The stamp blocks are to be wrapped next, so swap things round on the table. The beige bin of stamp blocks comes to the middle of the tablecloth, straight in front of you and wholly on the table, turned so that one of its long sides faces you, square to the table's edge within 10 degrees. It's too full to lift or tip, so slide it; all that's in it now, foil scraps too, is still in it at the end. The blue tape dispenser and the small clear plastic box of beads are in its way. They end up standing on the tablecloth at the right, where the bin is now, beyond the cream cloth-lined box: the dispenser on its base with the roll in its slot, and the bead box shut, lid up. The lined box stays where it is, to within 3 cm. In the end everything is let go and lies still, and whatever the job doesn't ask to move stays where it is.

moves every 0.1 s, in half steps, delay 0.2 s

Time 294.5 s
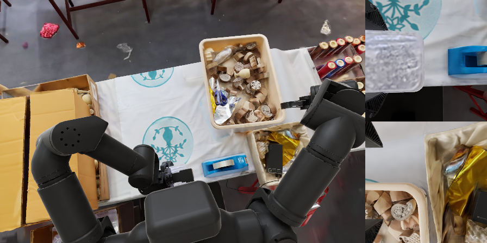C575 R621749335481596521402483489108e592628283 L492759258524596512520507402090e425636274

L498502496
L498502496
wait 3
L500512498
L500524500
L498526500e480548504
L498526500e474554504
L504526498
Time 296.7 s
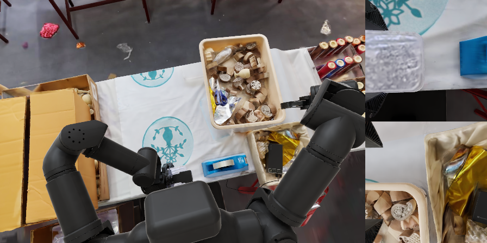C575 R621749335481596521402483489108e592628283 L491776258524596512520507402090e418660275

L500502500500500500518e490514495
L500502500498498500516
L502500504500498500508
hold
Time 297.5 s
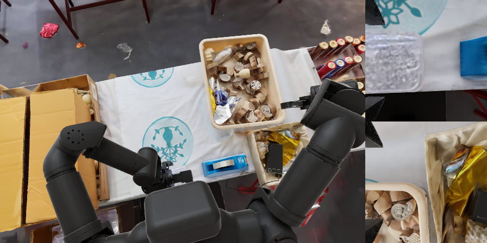C575 R621749335481596521402483489108e592628283 L492777257524596512520507402107e417662274

L498476500
L502482502
L502480504
L500474500e486494495
L500468502e484492495
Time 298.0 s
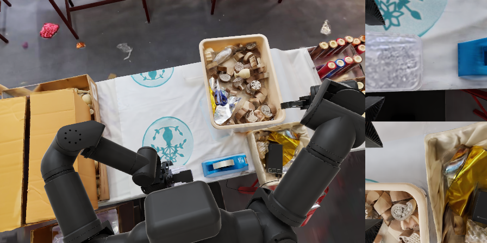C575 R621749335481596521402483489108e592628283 L491773257524596511521506402107e416659274

L502470500
L502470502
L502480504
L500482504
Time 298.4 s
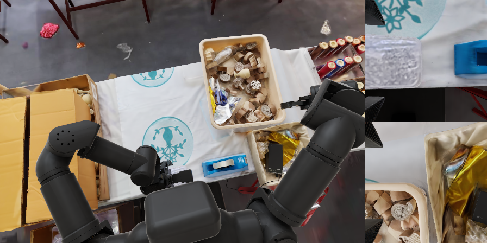C575 R621749335481596521402483489108e592628283 L491768257524596511521506402107e414657273

L498478500
L502484502
L502494502
hold
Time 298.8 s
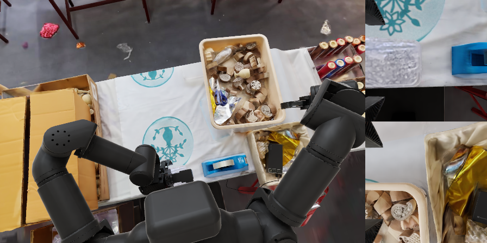C575 R621749335481596521402483489108e592628283 L491764257524596511521506402107e414654273

hold
L493496511502498502500e496494498
L478486542508492503500e481484490
L456470584514484505500e460470476
L431452620519474508500e441458463
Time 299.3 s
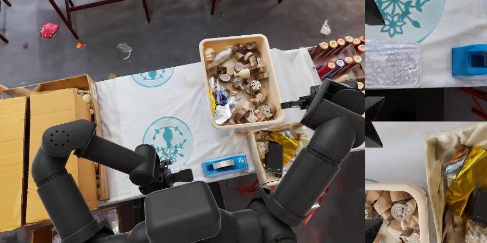C575 R621749335481596521402483489108e592628283 L490764259523596513522508403107e412653272

L409428644526466506500e426450447
L388406654530460507500e418446430
L370382653532456507500e415448414
L355360641532454503500e417454398
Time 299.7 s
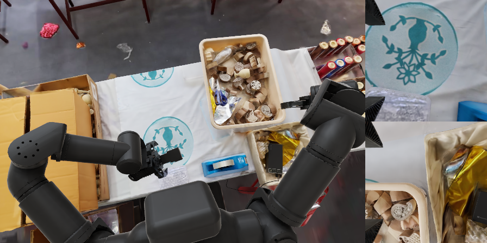C575 R621749335481596521402483489108e592628283 L471750287512594533543525413107e398644260

L346344623534452499500e418464384
L341336594535452495500e427480377
L344336564531456493500e437496374
L352342537531458489500e451510379
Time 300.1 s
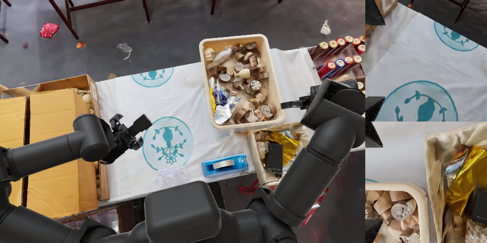C575 R621749335481596521402483489108e592628283 L439720311496584554568542440107e382638239

L364354516529462487500e460522384
L380376495525466486500e473532399
L399394485523472486500e482536414
L422420479519478488500e488536431
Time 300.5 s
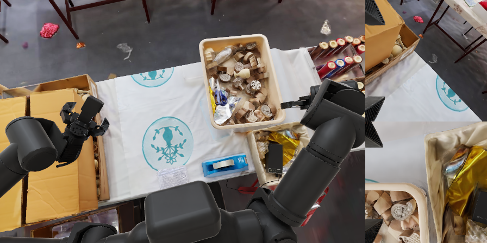C575 R621749335481596521402483489108e592628283 L410691315485573566585544470107e373641216

L443442481515484489500e494530451
L467466489509492493500e497520472
L488484497e499508490
hold
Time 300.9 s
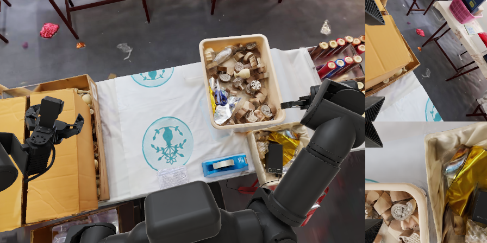C575 R621749335481596521402483489108e592628283 L398679311482567572590540485107e371646205

hold
hold
hold
R498510502500500500460
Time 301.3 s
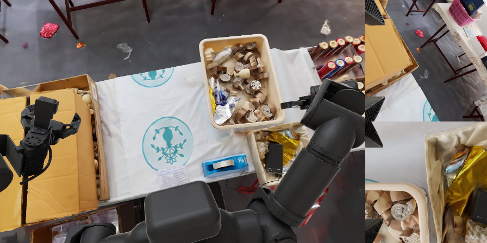C575 R621749335481596521402483489108e592628283 L397679311482567572591540485107e371647204

R496520504500500500460
R494526503500500500460
R496528504500500500460
R493532505500500502469
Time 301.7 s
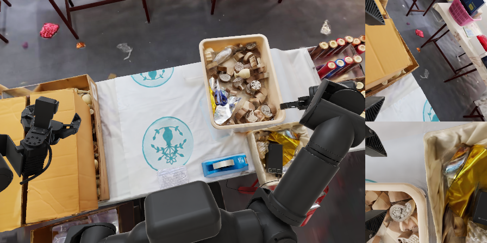C575 R621753336481596520402483489072e592630283 L397679311483567572591540485107e371647204

R491536507500500502479
R491534505500500500490
R493530505
R495524506
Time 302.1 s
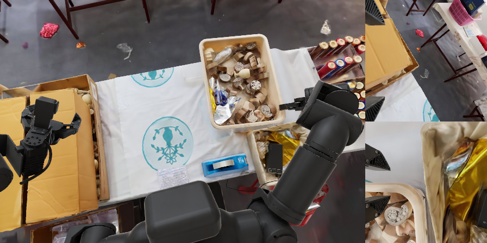C575 R620759337481596520402483489042e592635285 L398679311483567572591540485107e371647204

R498514504
R498512502
R498512504
R498510502
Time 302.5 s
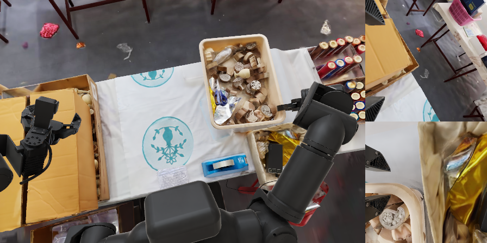C575 R619763338481596520402483489041e592638286 L398679311483567572591540485107e371647204

R498506502
R498504504
R500504504500500500460
R500502502500500500460
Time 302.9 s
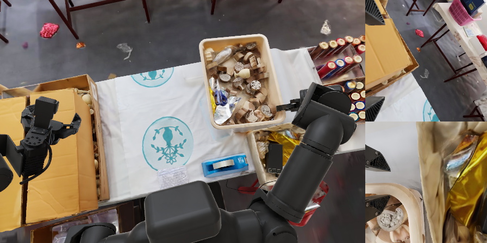C575 R619764338481596520402483489041e592639286 L398679311483567572591540485107e371647204

R498500500500500500471
R500500500500500500487
R500500500500500500487
R498500500500500500487
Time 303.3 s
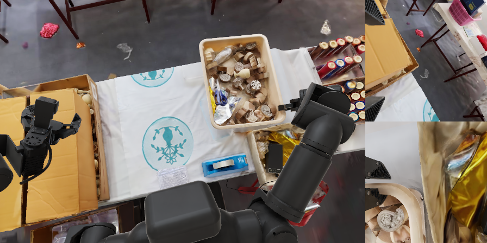C575 R619764338481596520402483489015e592639286 L398679311483567572591540485107e371647204

R498496500
R500492500
R500490500
R500488500
R500488502
R501488506
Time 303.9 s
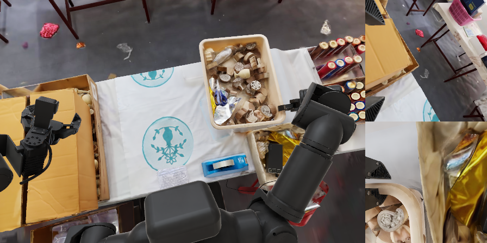C575 R618764337481596520402482490015e592639286 L398679311483567572591540485107e371647204

R503490508
R503490508
R503490508
R503490508
R501492506
R500496504
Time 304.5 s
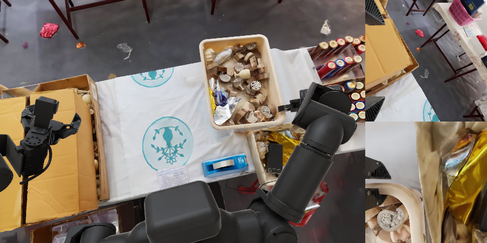C575 R618764337481596520402482489015e592638286 L398679311483567572591540485107e371647204

R500498504
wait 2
R494498499
R488498499500502500490
R476500496500506500490
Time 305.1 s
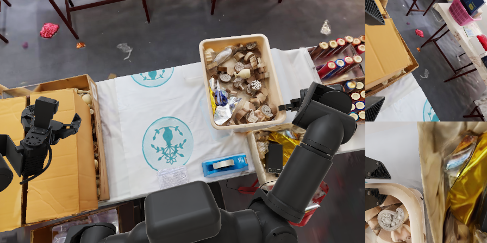C575 R619763338481596520402483489015e592638286 L398679311483567572591540485107e371647204

R466500497502508500490
R460496498502506502490
R457492504502506502490
R455492506504506502490
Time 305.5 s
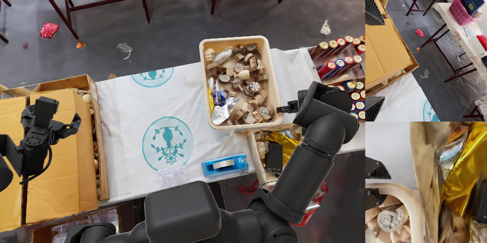C575 R615763334483597520401484494015e591634286 L398679311483567572591540485107e371647204

R451494504504506504490
R452494502504508504490
R449494503504508502490
R447494503502508502490
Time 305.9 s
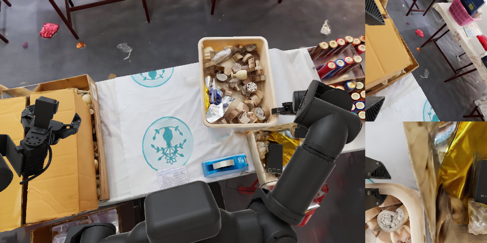C575 R608763333484596521401484500015e589630285 L398679311483567572591540485107e371647204

R448494501502508502490
R448494499504508502490
R446494497504508502490
R444494499502508502490
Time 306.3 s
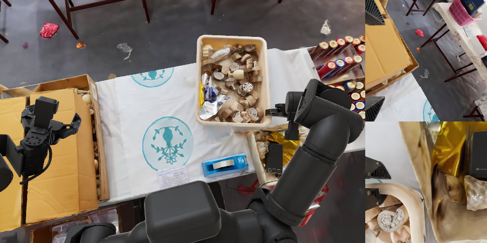C575 R600763331486596522401484507015e587626284 L398679311483567572591540485107e371647204

R442494499502508504490
R442494499504508504490
R442496495502510502490
R440496495502510502490
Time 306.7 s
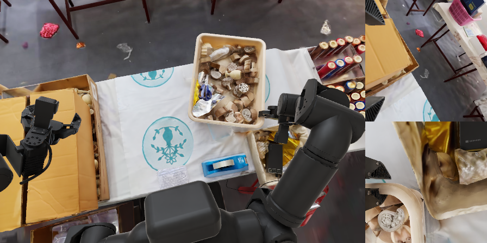C575 R592762329488596524402484514015e585622283 L398679311483567572591540485107e371647204

R440494495502510502490
R442494493502510502490
R442496493502508502490
R442496493502508502490
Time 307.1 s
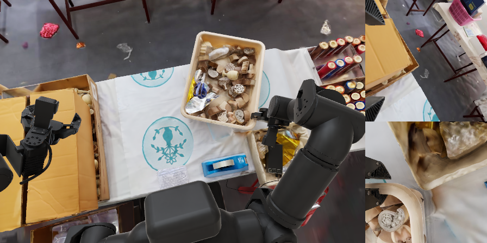C575 R584762326490596524404484522015e584620283 L398679311483567572591539485107e371647204

R443496491502510502490
R441496491502510504490
R443496491502508502490
R443496489502508502490
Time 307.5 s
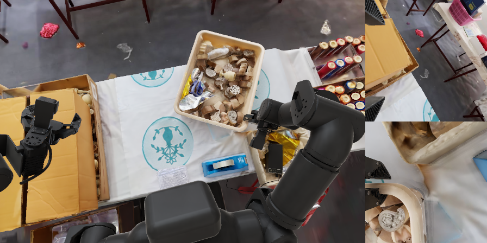C575 R574762324492596526406484531015e581617282 L398679311483567572591539485107e371647204

R443496489502510502490
R441496489502510502490
R441496487500508502490
R443496487498508504490
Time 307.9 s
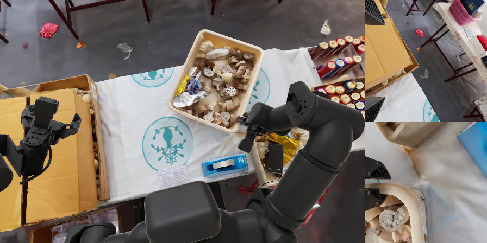C575 R565762321495596527410484540015e580617282 L398679311483567572591539485107e371647204

R443498485495508506490
R443498483495508506490
R443500481493508505490
R444500479493506505490
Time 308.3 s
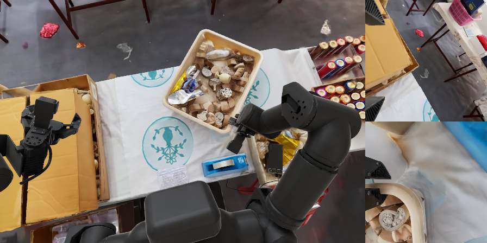C575 R557761319496597526413484546015e578616283 L398679311483567572591539485107e371647204

R446500479493506507490
R446500479493506507490
R444500479493508505490
R444500477493508505490
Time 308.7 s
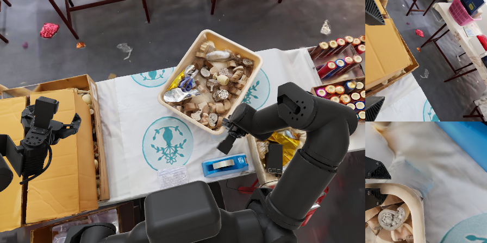C575 R548761316495597522417483554015e577617284 L398679311483567572591539485107e371647204

R446500477493506507490
R463502483495502506490
R467502483496502504490
R464500481496502504490
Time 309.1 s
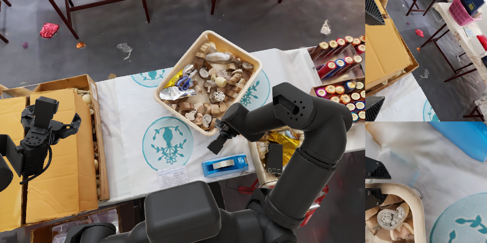C575 R541760314493598519421483559015e576618285 L398679311483567572591539485107e371647204

R462500480495502506490
R472502481496500504490
R476502482496500504490
R476502482496500504490
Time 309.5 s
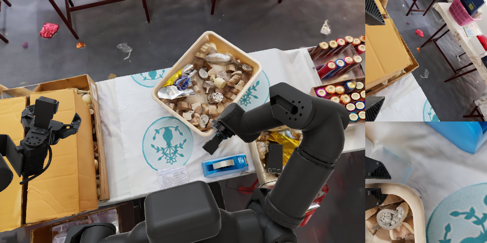C575 R537760313493598518424483562015e575618285 L398679311483567572591539485107e371647204

R476502482496500504490
R476502482496500504490
R478502482
R478502480
